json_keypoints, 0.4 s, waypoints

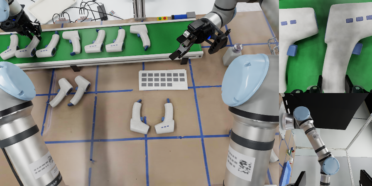R 546 -114 317, -65 75 14, 2 -16 99, 88. L 833 547 103, -4 -2 -100, 3 100 -2, 38. Camera 178 -13 815, 40 4 -91, -3 -100 -5
{"right": {"points": [623.2, -204.3, 300.9, 544.5, -105.5, 264.3, 546.8, -122.9, 370.5]}, "left": {"points": [838.1, 548.8, 222.4, 834.0, 575.8, 102.1, 832.3, 518.2, 103.0]}}

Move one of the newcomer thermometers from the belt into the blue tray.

{"right": {"points": [623.3, -204.3, 301.1, 544.5, -105.6, 264.4, 546.8, -122.9, 370.6]}, "left": {"points": [836.7, 551.4, 256.8, 832.6, 587.5, 136.3, 830.7, 511.5, 137.6]}}
